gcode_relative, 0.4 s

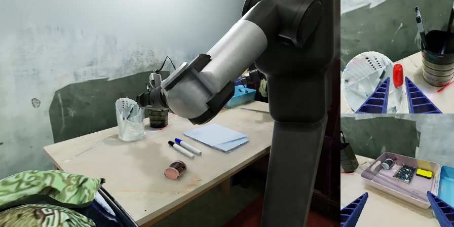R 331 -327 173, 92 23 -32, 24 -97 -3, 103. L 522 135 135, 88 -35 -34, -44 -86 -26, 30. Camera -187 873 435, 58 -75 -32, -80 -60 -1

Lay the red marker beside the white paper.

T2 G91 G1 X0.1 Y-0.4 Z0.0 A0.0 B0.0 C0.0 S0.0
